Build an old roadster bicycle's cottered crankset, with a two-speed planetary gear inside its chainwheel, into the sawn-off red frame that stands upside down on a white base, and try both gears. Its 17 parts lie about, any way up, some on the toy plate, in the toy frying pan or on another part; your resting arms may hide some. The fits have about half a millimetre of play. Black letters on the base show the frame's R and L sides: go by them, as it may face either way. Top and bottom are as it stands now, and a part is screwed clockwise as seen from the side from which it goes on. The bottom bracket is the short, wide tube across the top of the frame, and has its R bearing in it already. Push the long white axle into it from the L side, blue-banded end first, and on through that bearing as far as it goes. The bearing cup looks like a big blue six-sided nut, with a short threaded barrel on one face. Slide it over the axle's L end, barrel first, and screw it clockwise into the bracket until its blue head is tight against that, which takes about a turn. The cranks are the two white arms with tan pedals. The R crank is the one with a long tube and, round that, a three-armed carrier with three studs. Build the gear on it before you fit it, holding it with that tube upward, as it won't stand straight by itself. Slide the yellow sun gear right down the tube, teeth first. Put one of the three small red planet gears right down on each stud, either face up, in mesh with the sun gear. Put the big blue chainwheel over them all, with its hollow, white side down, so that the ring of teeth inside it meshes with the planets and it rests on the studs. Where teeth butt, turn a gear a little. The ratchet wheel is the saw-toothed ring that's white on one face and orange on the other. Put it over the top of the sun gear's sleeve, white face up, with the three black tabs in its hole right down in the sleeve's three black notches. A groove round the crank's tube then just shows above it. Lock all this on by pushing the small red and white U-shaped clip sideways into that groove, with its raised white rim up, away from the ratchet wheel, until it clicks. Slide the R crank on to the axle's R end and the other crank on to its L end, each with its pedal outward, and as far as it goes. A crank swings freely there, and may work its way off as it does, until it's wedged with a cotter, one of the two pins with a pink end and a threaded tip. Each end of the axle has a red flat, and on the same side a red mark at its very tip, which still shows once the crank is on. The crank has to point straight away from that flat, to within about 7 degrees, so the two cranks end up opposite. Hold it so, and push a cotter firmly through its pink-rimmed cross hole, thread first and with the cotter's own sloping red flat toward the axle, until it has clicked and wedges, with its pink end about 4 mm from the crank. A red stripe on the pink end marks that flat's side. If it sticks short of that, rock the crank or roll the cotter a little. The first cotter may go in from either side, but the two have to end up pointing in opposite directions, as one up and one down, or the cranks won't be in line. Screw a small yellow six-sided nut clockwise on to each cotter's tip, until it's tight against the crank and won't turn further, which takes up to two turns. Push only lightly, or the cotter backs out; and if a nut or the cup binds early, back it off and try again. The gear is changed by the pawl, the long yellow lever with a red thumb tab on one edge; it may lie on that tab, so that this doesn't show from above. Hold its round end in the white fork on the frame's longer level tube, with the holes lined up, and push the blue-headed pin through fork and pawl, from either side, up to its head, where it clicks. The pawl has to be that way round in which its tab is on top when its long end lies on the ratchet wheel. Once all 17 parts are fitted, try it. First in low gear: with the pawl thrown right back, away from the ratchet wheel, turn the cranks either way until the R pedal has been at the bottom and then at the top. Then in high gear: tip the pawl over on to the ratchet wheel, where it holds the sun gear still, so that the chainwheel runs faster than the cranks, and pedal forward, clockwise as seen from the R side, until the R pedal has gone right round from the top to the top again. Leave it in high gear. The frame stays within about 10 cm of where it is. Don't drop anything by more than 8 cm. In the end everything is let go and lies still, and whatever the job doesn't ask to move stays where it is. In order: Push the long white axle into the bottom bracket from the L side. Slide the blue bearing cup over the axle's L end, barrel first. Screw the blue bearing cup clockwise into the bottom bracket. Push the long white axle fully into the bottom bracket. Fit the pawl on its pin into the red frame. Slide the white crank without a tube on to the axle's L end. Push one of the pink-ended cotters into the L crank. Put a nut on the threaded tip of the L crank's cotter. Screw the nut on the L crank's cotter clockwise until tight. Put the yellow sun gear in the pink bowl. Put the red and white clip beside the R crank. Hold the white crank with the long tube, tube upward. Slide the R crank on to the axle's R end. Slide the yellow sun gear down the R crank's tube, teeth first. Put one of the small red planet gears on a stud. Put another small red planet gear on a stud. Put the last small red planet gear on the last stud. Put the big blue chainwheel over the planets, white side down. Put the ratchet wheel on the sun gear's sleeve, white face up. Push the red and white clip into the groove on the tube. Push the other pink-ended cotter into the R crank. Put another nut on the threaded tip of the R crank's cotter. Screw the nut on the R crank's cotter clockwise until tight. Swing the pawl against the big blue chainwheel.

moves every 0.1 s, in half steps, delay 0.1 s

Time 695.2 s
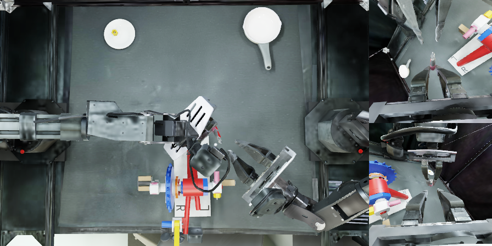C587 R526650245427526563547452574026 L517660256561579502446544428013

L507492492
L504496494
L503496496
hold
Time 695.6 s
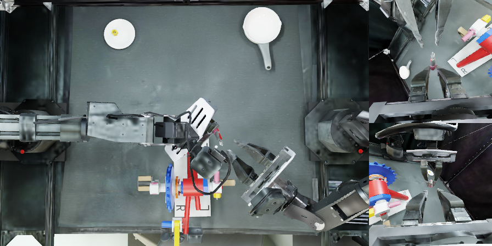C587 R526650245427525564548453574026 L518660255562578501446544428013

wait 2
R487502509500504500500
R475502517498508501500
R472504521498508501500
R476504519499506503500
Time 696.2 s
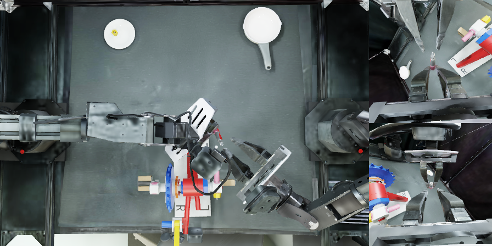C587 R523650247429525566550453573026 L518659255563578501446544428013

R479504513
R483504511
R490502507
R493502508
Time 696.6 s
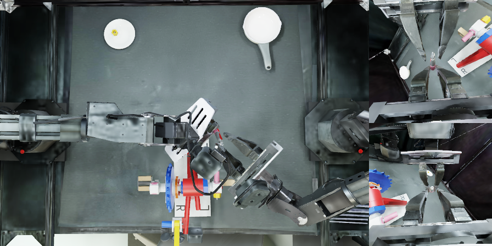C587 R519651249430525567552454572026 L518659255563578501446544428013

R491502509
R487504511
R490504512
R495502507
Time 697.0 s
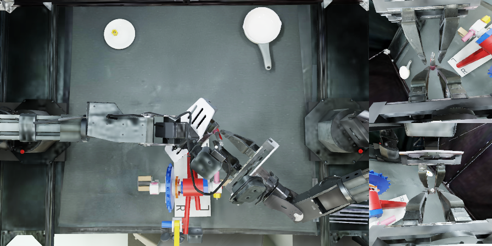C587 R518651251430525567552454572026 L518659255563578501446544428013

hold
hold
hold
R502500499500500500474
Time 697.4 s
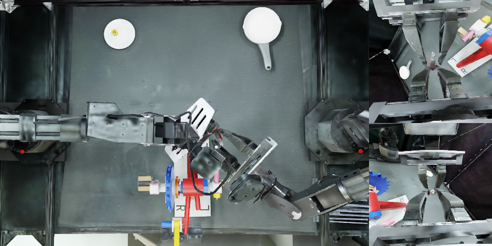C587 R517652251430525567552454572026 L518659255563578501446544428013

R501500497500500500474
R502500499500500500487
R500500500500500500490
R500500500500500500490
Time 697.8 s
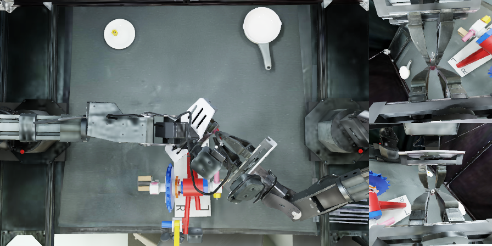C587 R517652251430525567552454572010 L518659255563578501446544428013

R500498500500500500490
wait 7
L499500498500500500517
L500502500500500500517
L500500500500500500514
hold
hold
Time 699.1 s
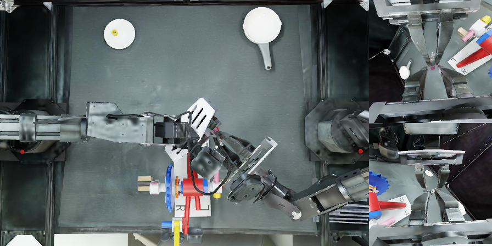C587 R517652251430525567552454572010 L518659255563578501446544428029

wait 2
L486482498
L468462498
L457448499
L455450500
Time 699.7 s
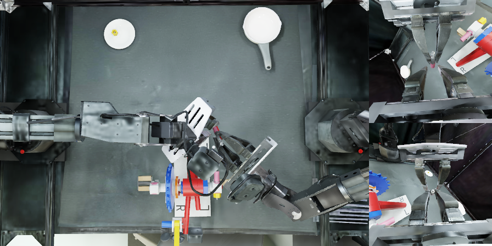C587 R517652251430525567552454572010 L516655255563578501446544428029

L470474497
L482492500
L488506499
L491506500
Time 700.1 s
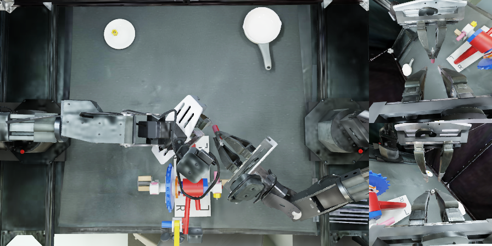C587 R517652251430525567552454572010 L512650255563577501446545428029

L493504499
L493504499
L494504501
L496502500
hold
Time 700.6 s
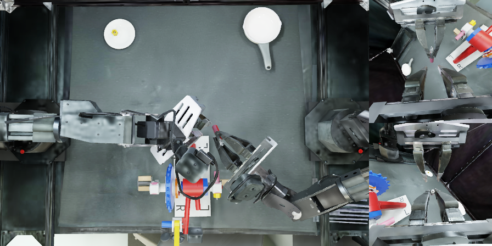C587 R517652251430525567552454572010 L511651255563578501446544428029

hold
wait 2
R508492507490508512490 L504488507495496494500
R514482515480514523490 L506480513491492491500
R524470526469522536490 L511468521486488485500
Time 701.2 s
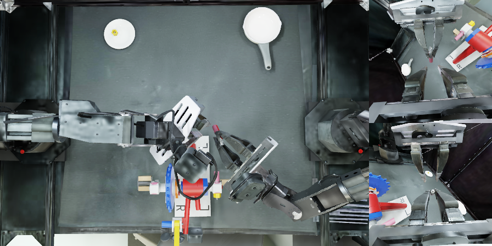C587 R518651252430524567555459572010 L511650255564577500447544427029

R531466531465526542490 L513462534481484480500
R534462537463528546490 L514454542478480478500
R536464540461530547490 L516450546477478476500
R537466542461530547490 L515448544474478475500
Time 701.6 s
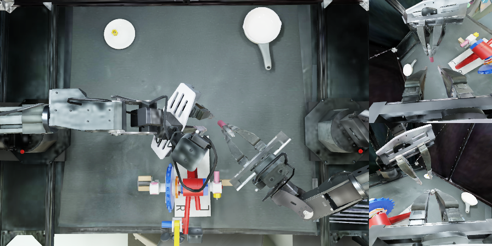C587 R522643256434521572573494569010 L513643259572569497458541419029

R539468541463530546490 L517448543474480475500
R535468538463530546490 L515446544474478475500
R535468538463530546490 L516448546474478475500
R533464539461530547490 L519448542476480474500
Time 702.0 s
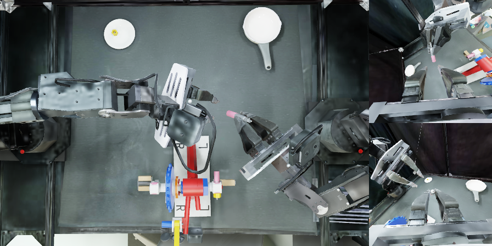C587 R528636263440521578579533552010 L516634265582557497473533409029

R532462538461530547490 L520452544476480474500
R531464536463528546490 L528468538479482481500
R530466534462528544490 L536480531483486484500
R525472528469522536490 L539494520491492491500
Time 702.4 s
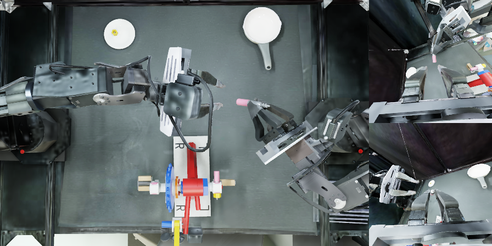C587 R534629269447524582570567526010 L519627271589546499487523404029

R518478522476518528490 L537502515495494494500
R511492513487510513490 L525500514
R503500505496506504490 L518498509
R498506501 L512494510
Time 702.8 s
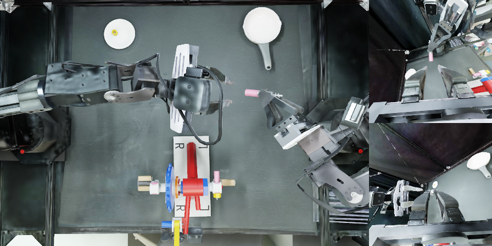C587 R537625272451527583559580509010 L523627272590543500490521403029

R496506500 L511494508
R496506500 L510496506
R496506500 L511496508
R496506500 L506500508
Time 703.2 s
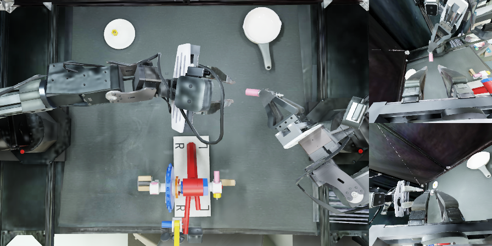C587 R538625272451527583559581508010 L524627272590543500490521403029

L504496504
L503498505
hold
L499504503
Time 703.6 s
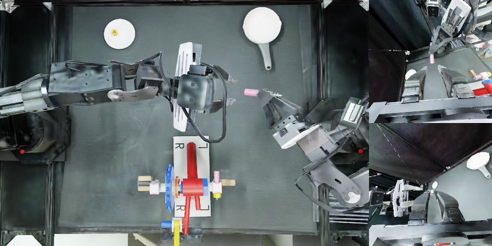C587 R537625272451527583559580508010 L524626273591542500491520403029

hold
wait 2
L514506497498500501500
L528508497495500503500
L532512497495500503500
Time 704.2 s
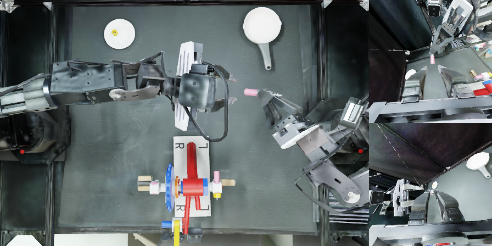C587 R537625272452527583559580509010 L526627273591542500491520402029

L529510495
L524508495
L520508495
L513504491498502501500
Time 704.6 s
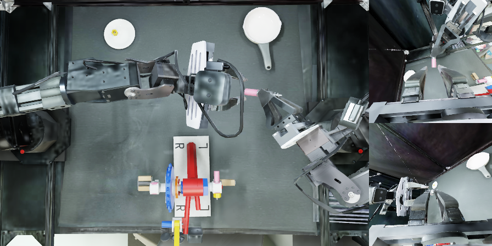C587 R537625272452527583559580508010 L530629274590543500492518402029

L513500491
L513504491
L514506493
L513504489
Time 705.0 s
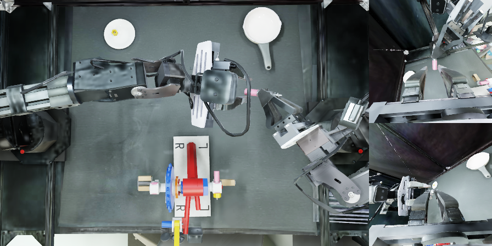C587 R537625272452527583559580508010 L532630274590544500492517402029

L509500491
L504500489
L501498488
L502496490
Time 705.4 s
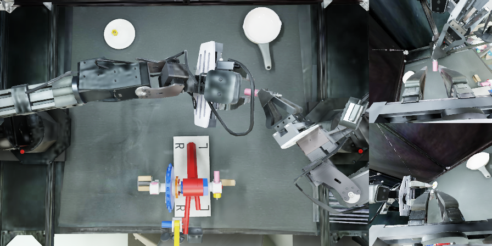C587 R537625272452527583559580509010 L534631274590544500491517402029

L502498490500502500471
L503496492500502500471
L501496497500500500485
L501494497499500498488
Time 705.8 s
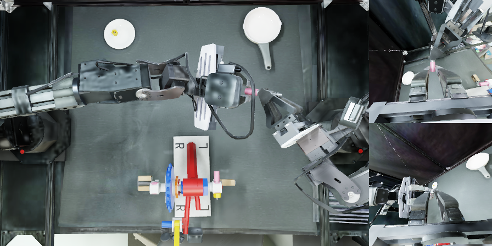C587 R537625273452527583559580508010 L534631273590544499491517402013

L499498498500500500488
L500498500500500500488
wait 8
R499502498499500498516
R500502500499500498516
R500502500500500500512
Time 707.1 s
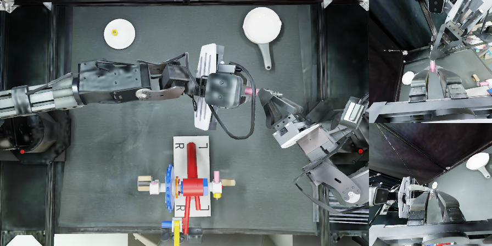C587 R537625273452527583560580508018 L534630273590544499491517402013

L499506498
L498506501
L497506499
L499506498
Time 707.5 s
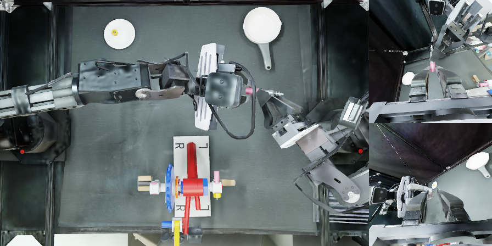C587 R537625273452527583560580508025 L534630273590543499491517402013

R511494486 L498506501
R516490474 L498506501
R519490466 L498504501
R514492475 L498504501
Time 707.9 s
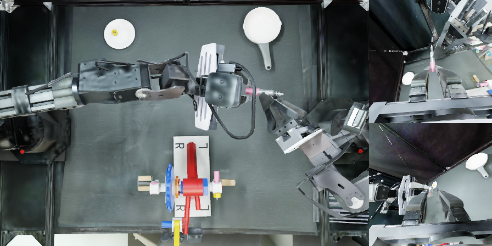C587 R539625270452527583560580509025 L534630273590543499491517402013

R512494480 L499504498
R510494484 L498504501
R510494484
R510494484
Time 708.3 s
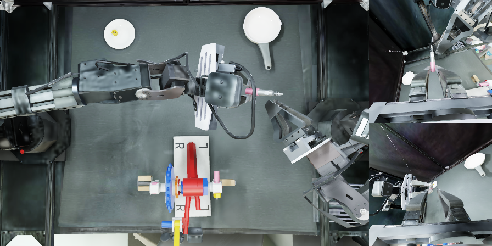C587 R541623266452527583560580509025 L534630273590544499491517402013

R508494485
R508494485
R507496487
R503500492
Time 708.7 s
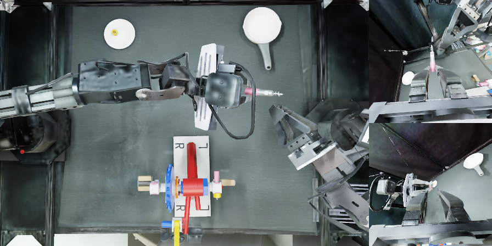C587 R542622264452527583559580509025 L534630273590544499491517402013

R500500496
hold
hold
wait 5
R499520485508488489500 L482514491503512505490
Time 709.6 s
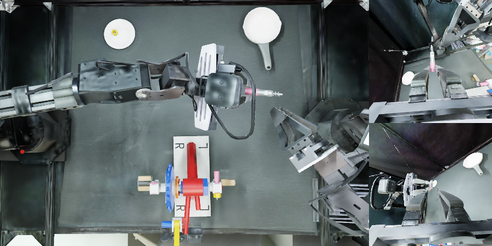C587 R543622263452527583559580508025 L534630273590544499491517402013

R498540470518476478500 L464528482507524510490
R498566452529462463500 L436544471510542520490
R497580441537454457500 L418552465512552523490
R495588437539450453536 L407562462511560526490
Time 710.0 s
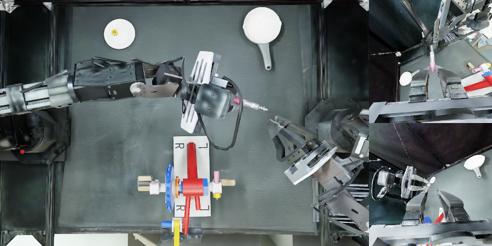C587 R542629257443526578567569526025 L527637268584552485469523408013

R497592437539450453536 L402564457512562528490
R497592437539450453523 L401566454511562530490
R498592438539450453505 L399568455513562529490
R498592438539450453500 L399570455513564531490
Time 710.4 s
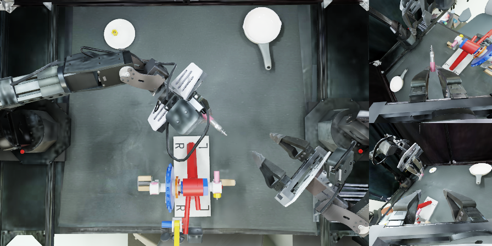C587 R541644245429528564569539560060 L511649260563568462433523430013

R500592437537450454500 L401568458515564530490
R501592439537450454500 L401572458516564532490
R501592439537450454500 L400578456516564532490
R502592441537450454500 L402580447514562533490
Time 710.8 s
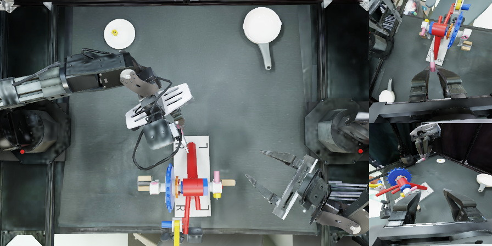C587 R540659233420536548552504585060 L494660253533581452408516464013

R502592441537452454500 L405578440514560533490
R504592442536452455500 L435554434510540524490
R504590442536452455500 L463534431505522515490
R502574450528460461500 L484518454502508508490
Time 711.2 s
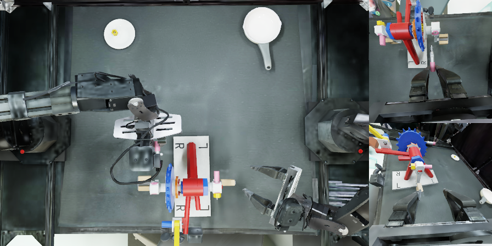C587 R540675222420550533521471593060 L481670243506588453400504495013

R501558457519470470500 L492512479499502507490
R500532478508484485500 L496508496
R501512493502494495500 L496508502
L496508502
